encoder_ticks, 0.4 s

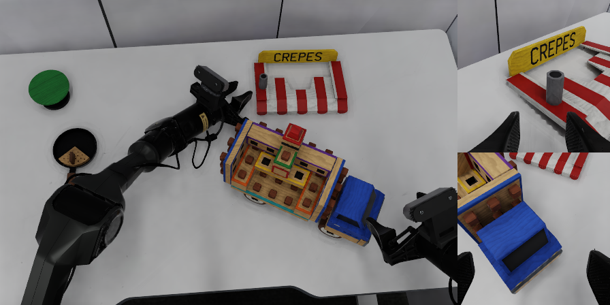R joints -34 47 -29 48 55 -78, 226 -293 207, 69 28 -67, 38 -93 0, 86. L joints -29 147 -106 50 -22 -45, 555 -70 51, 63 -68 -37, -70 -70 9, 34. Camera 24 -13 940, 40 -2 -92, -6 -100 0
1660,2588,1723,2596,2672,1158,86,1720,3725,837,2617,1794,1535,34

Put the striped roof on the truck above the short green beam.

1660,2588,1723,2596,2672,1158,87,1709,3746,787,2661,1796,1494,34
